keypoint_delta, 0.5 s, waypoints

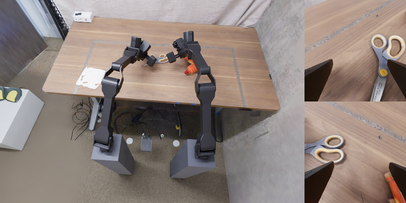R 178 834 798, -24 76 60, 89 -8 45, 86. L -7 852 810, 51 60 62, 73 8 -68, 86. Camera 908, 1 88 47, 100 -2 0

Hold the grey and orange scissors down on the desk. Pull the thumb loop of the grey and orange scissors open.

R489520511496503487449455535 L500500500497500503504501497
